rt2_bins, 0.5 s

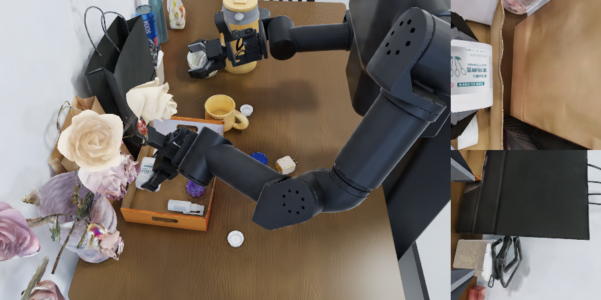R 471 -242 168, 96 12 -25, 13 -99 2, 107. L 536 102 55, 65 -5 -76, -8 -100 0, 81. Camera 275 698 950, 5 -61 -79, -100 -7 -1

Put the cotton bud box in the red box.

0 128 128 128 128 128 128 0 129 128 113 128 128 128 112
